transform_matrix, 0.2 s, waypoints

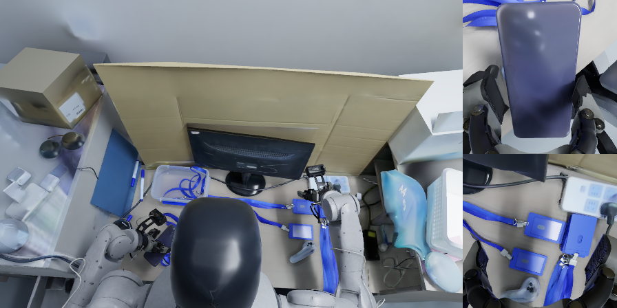R 464 -350 212, 57 15 -81, 26 -96 1, 121. L 220 240 143, 17 -45 -87, -56 -78 29, 79. Camera 2 -38 1338, 47 3 -88, 7 -100 1
right matrix: 0.782 0.262 0.566 0.464 0.218 -0.965 0.147 -0.350 0.585 0.008 -0.811 0.212; gripper: 0.121
left matrix: 0.811 -0.558 0.174 0.220 -0.437 -0.776 -0.455 0.240 0.389 0.293 -0.873 0.143; gripper: 0.079

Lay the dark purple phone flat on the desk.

left matrix: 0.785 -0.609 0.114 0.260 -0.492 -0.725 -0.482 0.182 0.376 0.322 -0.869 0.159; gripper: 0.038
